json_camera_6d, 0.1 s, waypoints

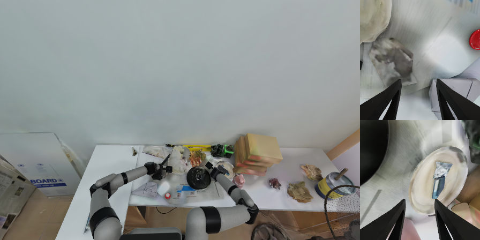R 301 408 1180, 28 36 89, 61 -78 12, 42. L -149 415 1158, 14 68 72, 4 73 -69, 51. Camera 1204, 3 -69 -72
{"right": {"position": [0.301, 0.408, 1.180], "rotation": [-0.737, -0.514, 0.439, 0.615, -0.780, 0.117], "gripper": 0.042}, "left": {"position": [-0.149, 0.415, 1.158], "rotation": [0.989, -0.125, -0.079, 0.037, 0.726, -0.686], "gripper": 0.051}}

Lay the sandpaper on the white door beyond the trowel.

{"right": {"position": [0.298, 0.415, 1.176], "rotation": [-0.729, -0.513, 0.454, 0.624, -0.771, 0.130], "gripper": 0.043}, "left": {"position": [-0.150, 0.407, 1.163], "rotation": [0.992, -0.103, -0.078, 0.020, 0.721, -0.693], "gripper": 0.052}}
